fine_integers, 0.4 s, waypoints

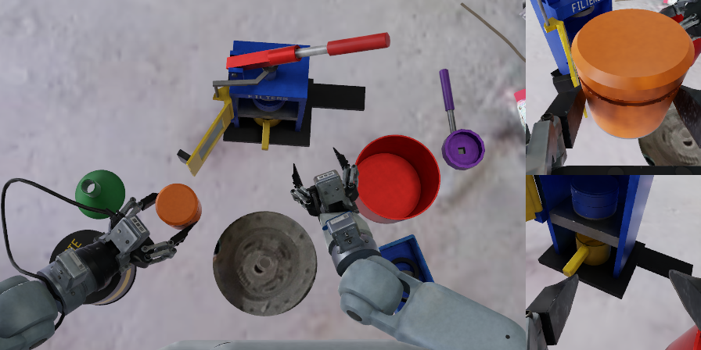R 387 -70 163, 82 23 -53, 35 -93 14, 77. L 280 160 270, 57 -68 -47, -77 -64 0, 66. Camera 127 26 1329, 19 0 -98, 0 -100 0
38669,-7041,16273,-26429,-5923,-14949,7687,28029,16003,27032,21487,-10028,12921,6595

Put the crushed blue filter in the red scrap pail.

44140,1905,13759,-27187,1010,-16408,7736,28028,15989,27048,21494,-10035,12928,2497
